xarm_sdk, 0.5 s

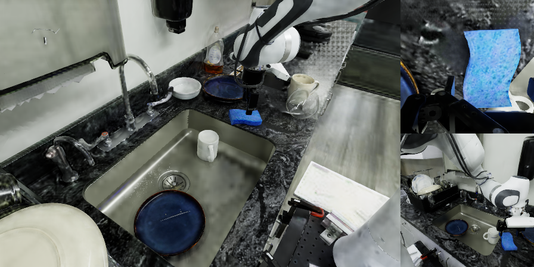R 494 -262 197, 0 0 -100, -62 79 0, 87. Camera 204 447 693, 43 -62 -65, -79 -61 5
arm.set_servo_cartesian([494.1, -261.7, 197.4, -179.7, 0.1, -141.9])
arm.set_gripper_position(848)

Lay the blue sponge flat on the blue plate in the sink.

arm.set_servo_cartesian([490.6, -259.4, 151.9, -179.8, -0.3, -141.6])
